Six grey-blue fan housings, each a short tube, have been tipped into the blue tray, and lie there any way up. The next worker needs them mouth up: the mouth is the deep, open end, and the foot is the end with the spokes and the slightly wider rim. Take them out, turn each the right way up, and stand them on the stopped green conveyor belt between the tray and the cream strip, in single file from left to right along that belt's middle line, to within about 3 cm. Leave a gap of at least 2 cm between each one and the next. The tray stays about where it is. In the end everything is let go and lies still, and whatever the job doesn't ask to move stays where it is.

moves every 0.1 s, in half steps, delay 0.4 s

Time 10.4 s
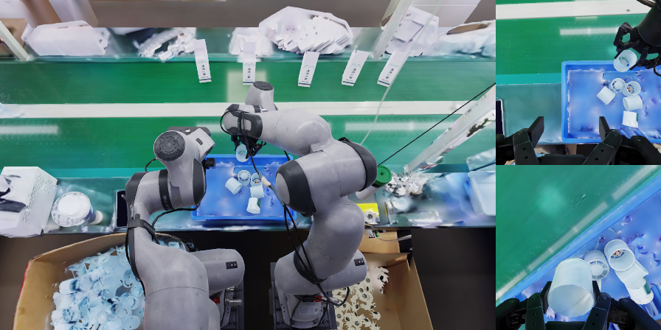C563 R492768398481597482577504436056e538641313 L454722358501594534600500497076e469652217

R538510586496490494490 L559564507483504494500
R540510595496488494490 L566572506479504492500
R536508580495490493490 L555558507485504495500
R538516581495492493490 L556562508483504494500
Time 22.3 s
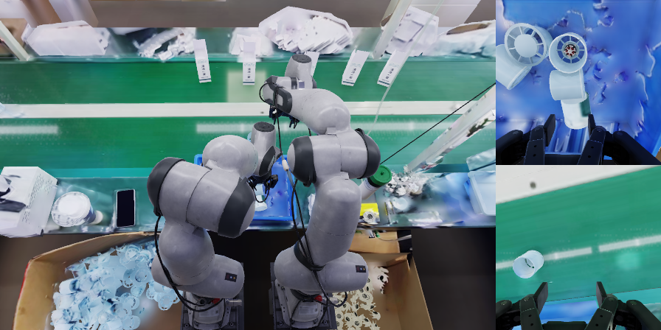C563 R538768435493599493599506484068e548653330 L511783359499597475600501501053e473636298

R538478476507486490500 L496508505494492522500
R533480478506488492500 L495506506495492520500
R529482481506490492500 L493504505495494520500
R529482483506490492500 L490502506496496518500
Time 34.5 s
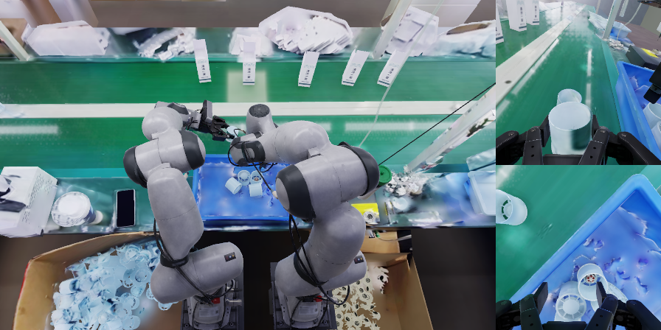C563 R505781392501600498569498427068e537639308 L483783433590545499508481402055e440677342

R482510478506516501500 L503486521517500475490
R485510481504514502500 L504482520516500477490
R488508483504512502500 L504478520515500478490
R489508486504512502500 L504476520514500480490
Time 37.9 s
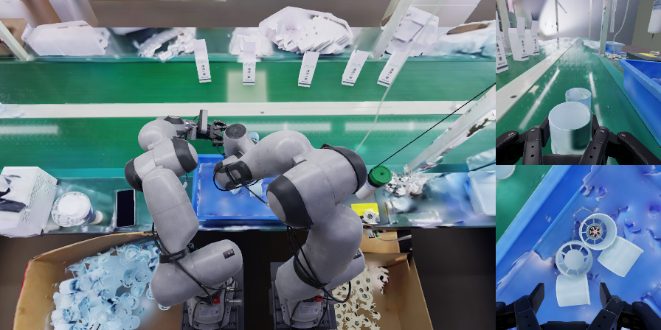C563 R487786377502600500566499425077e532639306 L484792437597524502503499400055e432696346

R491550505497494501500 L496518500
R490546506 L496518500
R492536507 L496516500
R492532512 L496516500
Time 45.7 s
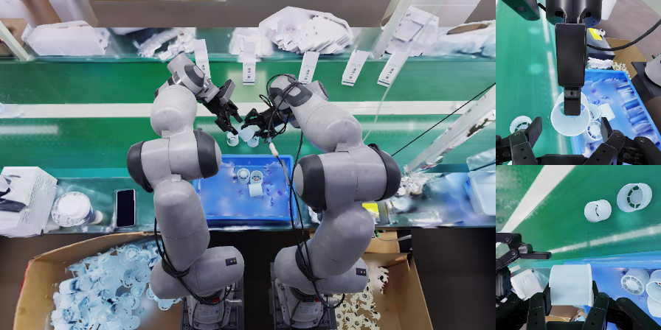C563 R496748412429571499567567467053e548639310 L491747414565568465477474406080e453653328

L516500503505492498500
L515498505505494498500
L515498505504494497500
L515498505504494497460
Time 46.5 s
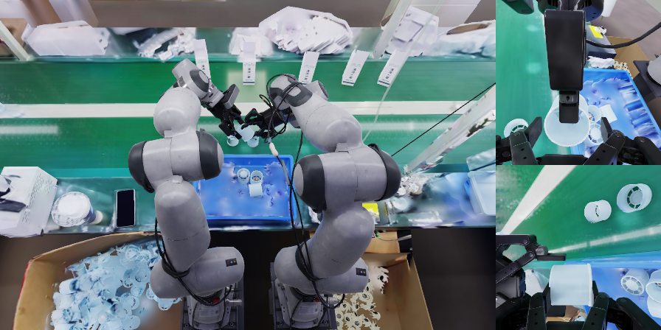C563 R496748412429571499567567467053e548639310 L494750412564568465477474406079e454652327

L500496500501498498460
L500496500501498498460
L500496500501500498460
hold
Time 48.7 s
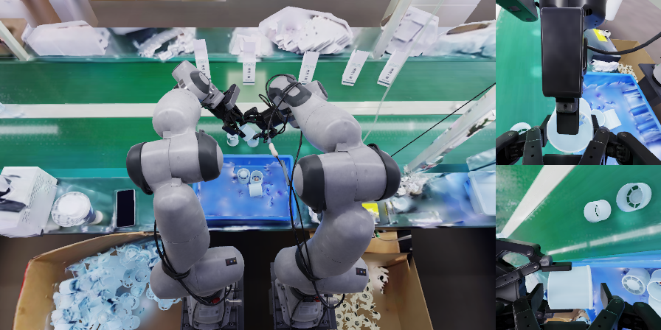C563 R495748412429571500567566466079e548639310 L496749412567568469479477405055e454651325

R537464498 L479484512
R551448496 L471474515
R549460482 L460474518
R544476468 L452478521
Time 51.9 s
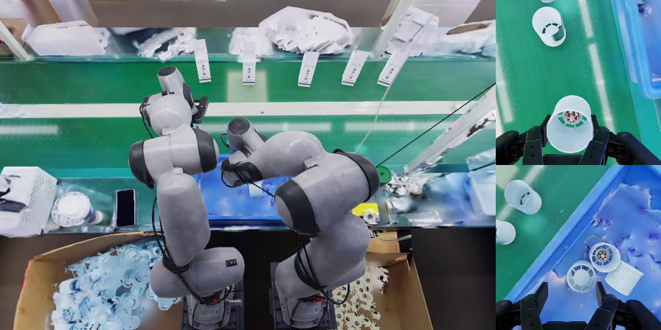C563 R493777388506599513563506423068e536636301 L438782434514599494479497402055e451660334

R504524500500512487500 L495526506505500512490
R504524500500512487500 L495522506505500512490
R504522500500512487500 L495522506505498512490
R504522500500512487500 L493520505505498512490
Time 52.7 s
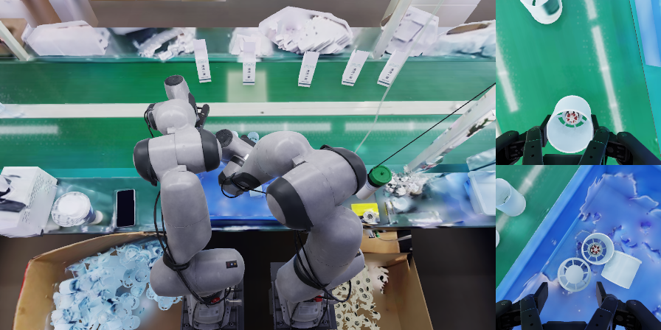C563 R491784383517597515555503416068e531639305 L434791436505600499476500403055e452663336

R510510507498504495500 L497502505504498506490
R508510506498504495500 L497502505502498505490
R508510506498504495500 L497502505502498505490
R506508505498504495500 L498500504
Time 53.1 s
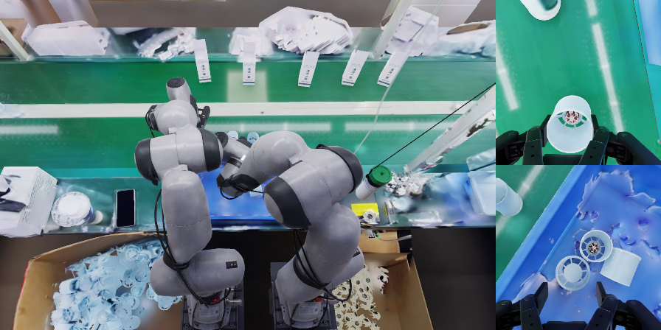C563 R491785383520597515553502415068e530639306 L434793436503600499476500403055e453663337

R503506504
R501504503
hold
hold
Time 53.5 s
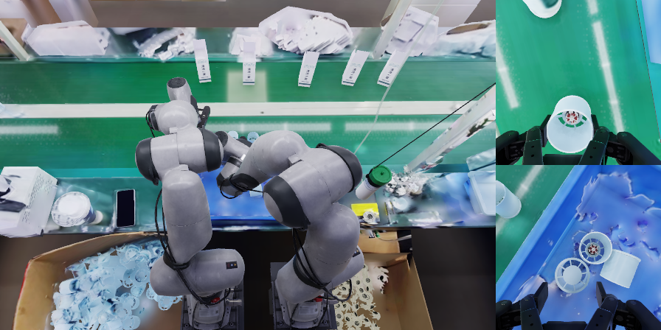C563 R492785383521597514552501415068e530640306 L433793436502600500477500403055e453663337

hold
hold
hold
hold
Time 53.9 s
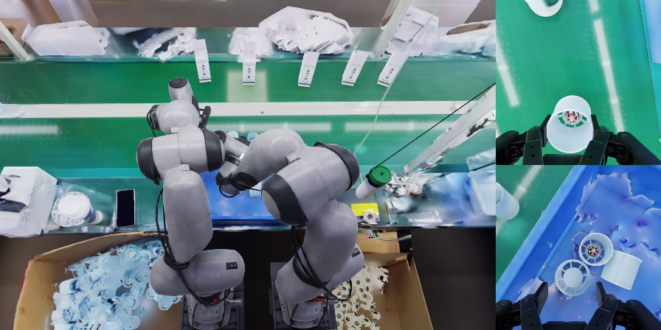C563 R492786384523596513551500414068e529640308 L434793436500600500477500403055e454663337

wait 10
R504514500 L500510500
R509528500 L500520500
R513544502 L497528501
R510556503 L496532503
R505560504 L496532505
R500558504 L497528505
R497552505 L496522507
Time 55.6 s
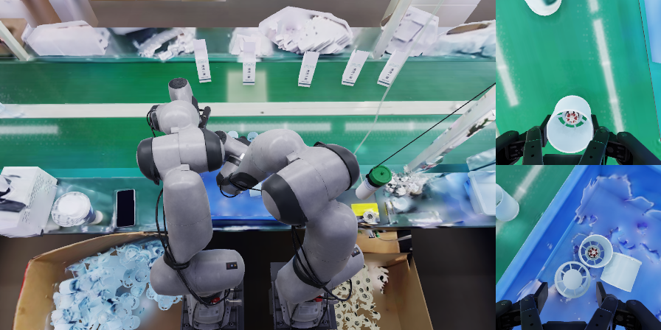C563 R493787384524596514552500414068e529641308 L433794436500600500477500403055e454664337

R494544508 L498516508
R497546505 L497514510
R496546503 L497510510
R499550502 L497510510
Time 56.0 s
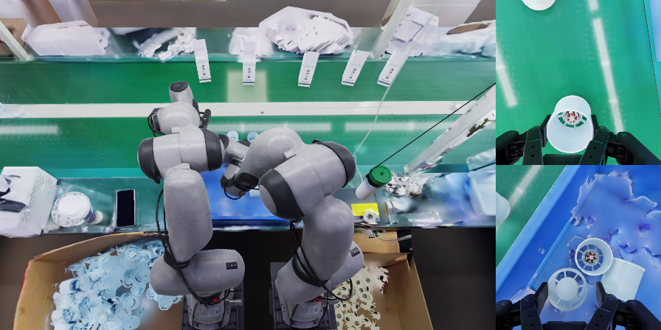C563 R495792384525596514551499414068e528642311 L433798435500600499477499403055e454665338

R500554500 L497510510
R503556499 L499510511
R504556497 L499510511
R505556494 L499508511
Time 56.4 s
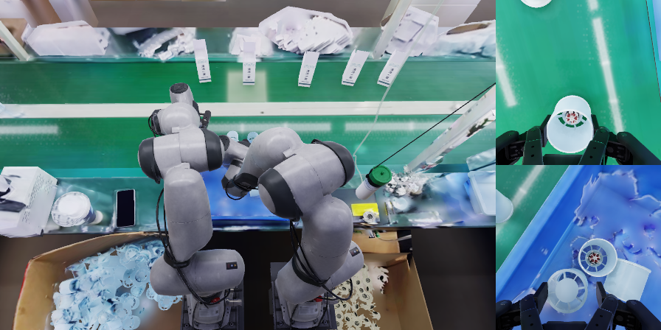C563 R495792385524596515552501414068e528643312 L433800435500600499477499403055e454666339

R506556492 L499506511
R507556490493500501460 L499506511501502498530
R505556489493500501460 L499506511501502498530
R509556487493502501460 L499506511501502498530
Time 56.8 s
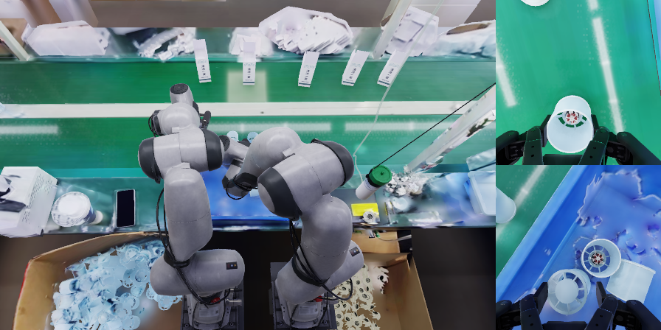C563 R495793386523596516552502415068e528643312 L433800435500600499477499403055e454667339

R512560479492502498460 L499506511501502498523
R514564476489502499460e487526536 L499504506501502498514
R513570473489502499461
R514574471489502499466
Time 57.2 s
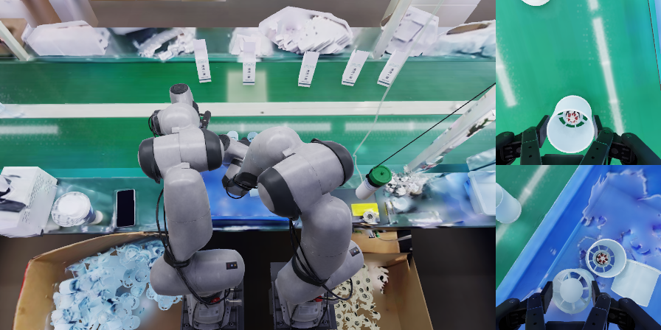C563 R494792388522596518552504415052e528643312 L433801435500600500477500403067e453667339

R513574473489502499467
R513574473489502499467 L503496499
R513574473489502499467 L501498498
R513574473489502499490
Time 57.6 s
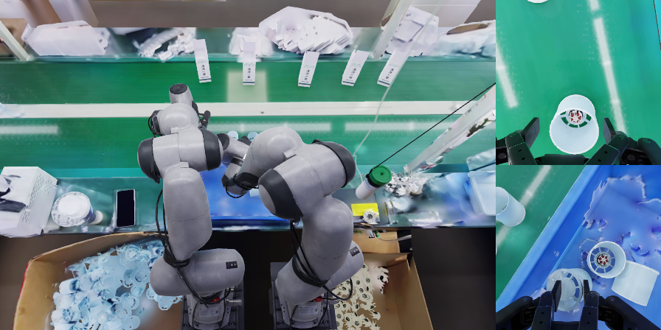C563 R494790389522596519552505415034e528642311 L432802437501600500477500403085e453668340

R513574473489502499490
R513574473489502499490
R513574473489502499490
R513574473489502499490
R513574473489502499490
R513574473489502499490 L502498496
R513574473489502499490 L502498496
R513574473489502499490 L502498496
R513574473489502499490 L502498496
R513574473489502499490 L502498496
R513574473489502499490 L502498496
R513574473489502499490 L502498496
R513574473489502499490 L502498496
R513574473489502499490 L502498496
R513574473489502499490 L502498496
R513574473489502499490 L502498496
R513574473489502499490
R513574473489502499490
R513574473489502499490
R513574473488502501490
R513574473488502501490
R513574473488502501490
R513574473488502501490
R513574473488502501490
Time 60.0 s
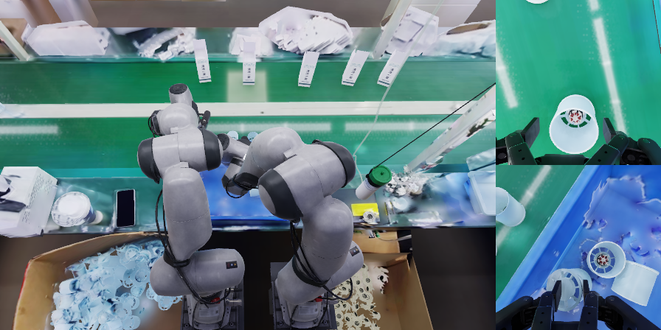C563 R494790389522596519552505415033e528642311 L432801436501600500476500403085e452668340

R510564471488502501514
R508556470488502501507
R504540469488502501507
R501526467488502501500
R496510467488502501535
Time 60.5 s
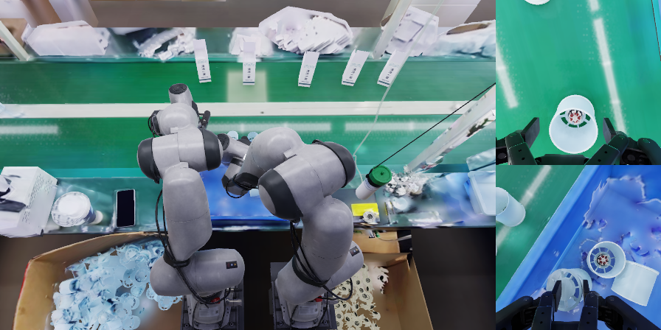C563 R494790389522596519552505415033e528642311 L433801436501600500477500403085e453668339

R493496465488502501537
R489484468490500502534
R487470476493498501525
R488464479495498502517
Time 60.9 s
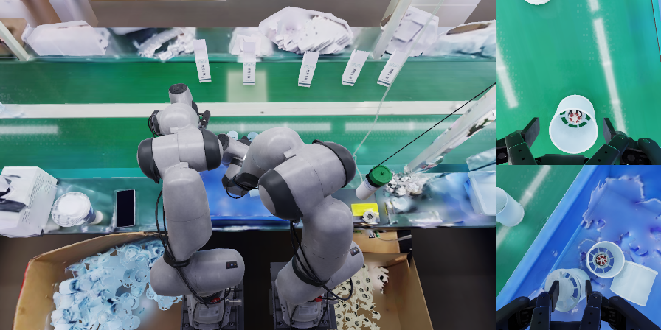C563 R494790388523596518552504415041e528642311 L433801436501600500476500403085e453668339

R490466479495498502508
R492474480494500504500
R494484481494500504500
R495492482494498504500
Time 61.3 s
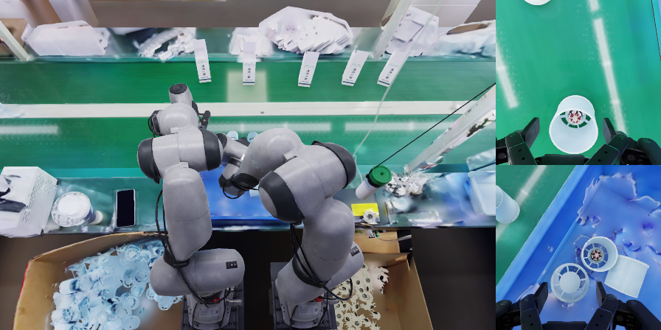C563 R493788386524596516551502414072e528641309 L433801436501600500476500403085e453668339

R497498483494498504500
R497502483494498504500
R497502483494500504500
R496502485494500504500
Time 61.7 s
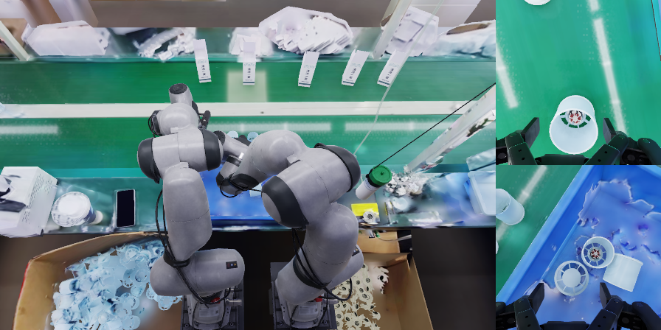C563 R492784385524596516551502414077e529640306 L433801436501600500476500403085e453668339

R497500487
R499500493
hold
hold
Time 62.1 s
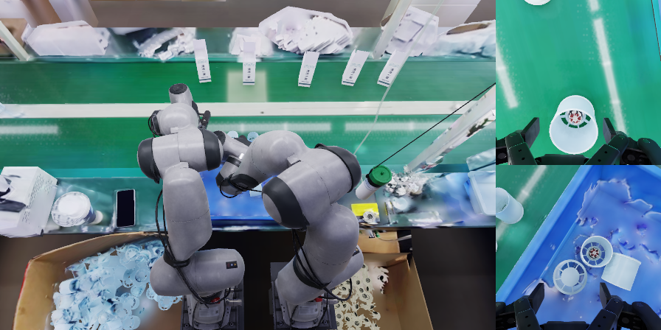C563 R492784384523596516551501414077e529639306 L433801436501600500476500403085e453668339

hold
hold
hold
R522492518497492501500 L499472502
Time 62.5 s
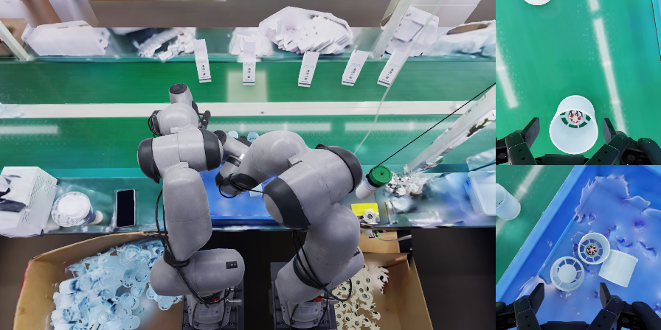C563 R492784383522596514552500414077e530639306 L433801436501600500476500403085e453668339

R544482533496484500500 L499442502
R565474550493478501500 L500414500500506500487
R575468557492474503500 L500394496497512501487
R574468559492472503500 L500388491497516501490
R573468560492470503500 L518404473497520501500
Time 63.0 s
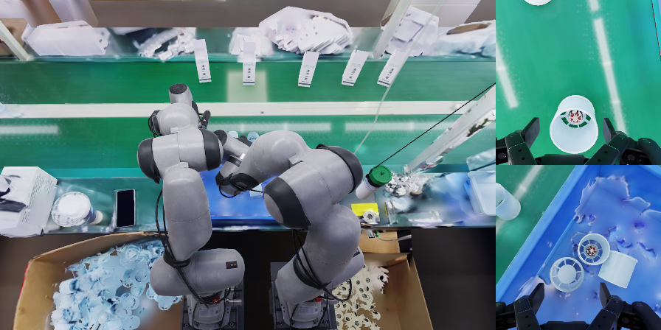C563 R493784383522597513553500415077e531639305 L433800437501600500476501403085e453667339

R570468561492468503500 L535426455496522503500
R569468563492468503500 L551444438496524503500
R571470564492470503500 L565462427496526503500
R573470565492470503500 L573472420496528503500
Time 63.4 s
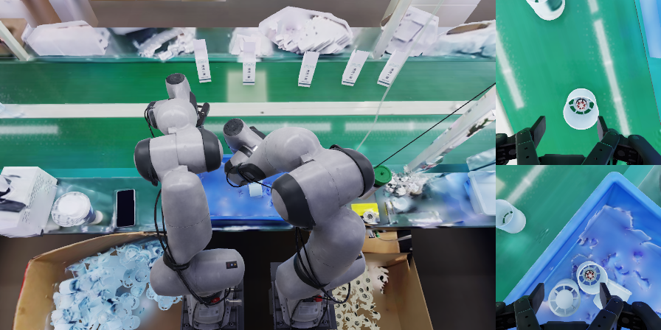C563 R503780389520597511562497422077e535638305 L433789438502600501473502404072e453662336

R573470565492470503500 L571478419498528504500
R574470567492468503500 L570484421500528504500
R574470567492468503500 L570486425502526505500
R574472567492470503500 L569488427504526506500
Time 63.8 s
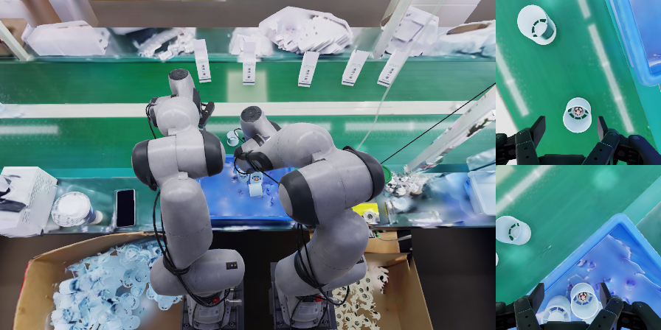C563 R515775398515598510575495434077e539637305 L441779433503600501462502408072e456654329

R575474570492470503500 L570488430505528507500
R574478572492470503500 L570486430506528505500
R575480575492468503500 L569486432506528505500
R574484576494468504500 L567484431506528505500
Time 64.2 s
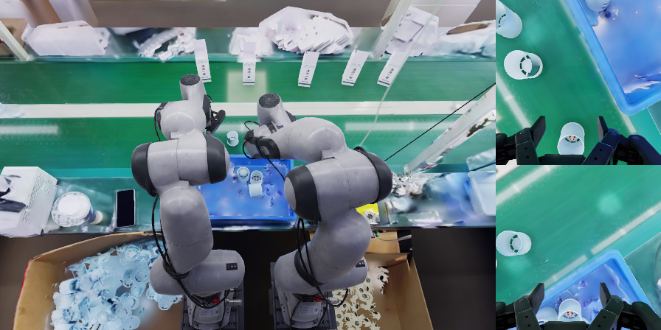C563 R525770405512599508584494445077e542637305 L451777423504600498452500412072e458648323

R576488577494470504500 L567484432506528505500
R577488578493470505500 L568484433506528505500
R574490576492472503500 L569484436506528505500
R570492575494474504500 L569486436506528505500
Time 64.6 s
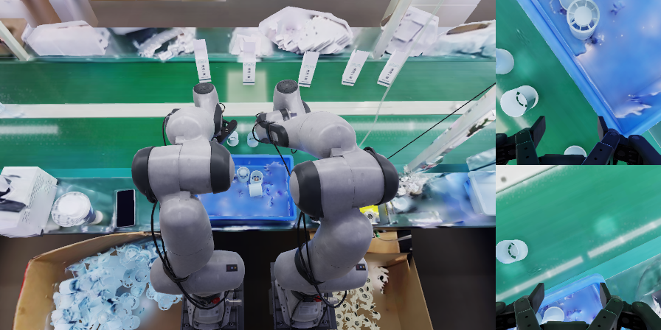C563 R536764412509599506591494459077e545637306 L463777413503600498442500419072e461644316

R565494572494476504500 L568486438506526505500
R545502558495484502500 L568494440507526504500
R527510545496492500500 L563498444507526504500
R513516533 L556502450507524504500
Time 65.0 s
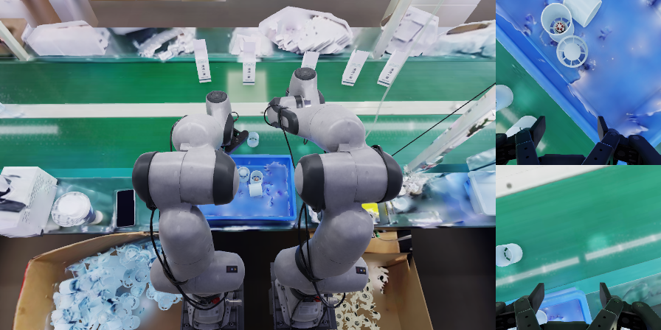C563 R548759420505600505597496476077e548639310 L476776402503600497431500427072e464639309

R506518525 L545502462507522504500
R505516522 L531510477507518504500
R506514521 L519516489507516504500
R506512519 L508520497507514504500
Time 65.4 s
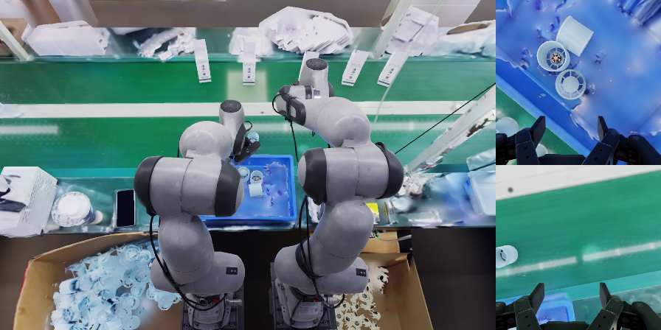C563 R554757425503600503599497484077e551641314 L486777394502600497424500435072e467637304

R506510514 L505520503507512504500
R505506509 L507520508505510503500
R505502503 L509522509505510503500
R503498499 L512522512505510503500
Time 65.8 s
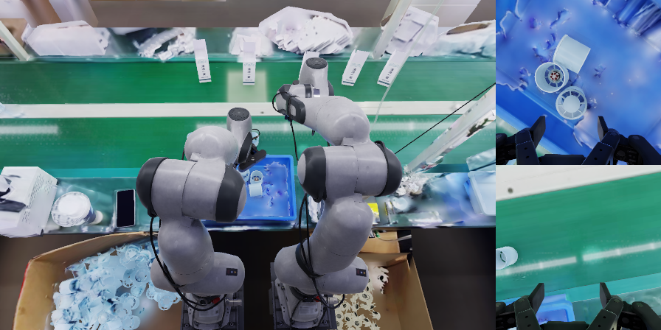C563 R554758427503600502599497485077e551642316 L492779387502600497419500442072e468636302

R504496497 L512524512506510501500
R502496496 L512522512506508501500
R503496495 L510516512506508501500
R503496495 L509510513505506503500
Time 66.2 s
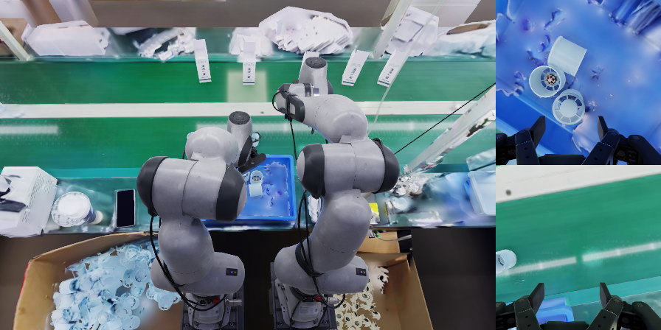C563 R554759429503600502599497485077e551644318 L492782386501600497417500444072e468637302

R503496495 L509506513505506503500
R502496496 L508502515505504503500
R502496496 L508502515504504502500
R500496496 L508502515504504502500
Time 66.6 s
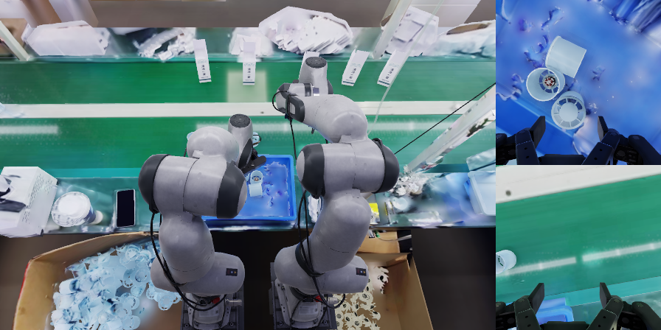C563 R555759429503600502599497485077e551644318 L493784385502600498416500446072e468637304

R500496496 L506502514
R500498496 L505502512
R500500496 L504502511
R500502496 L500502509
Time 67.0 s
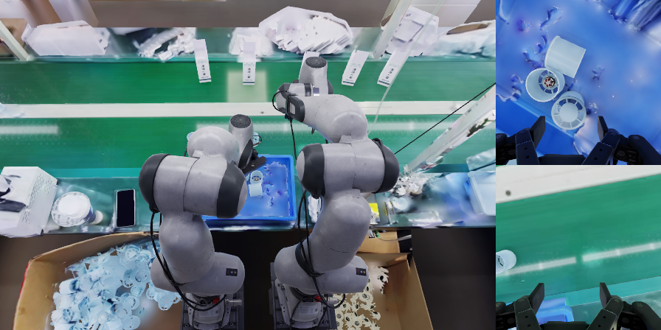C563 R555759429503600502599497485077e551644318 L493785385501600498415500447072e468637304

R500502496 L497502505
R500502496
hold
hold
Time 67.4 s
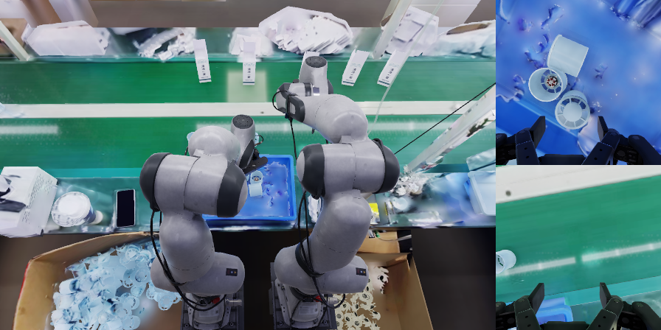C563 R555759429504600502599497485077e551644318 L494785386500600500414500448072e469638305

hold
hold
hold
hold
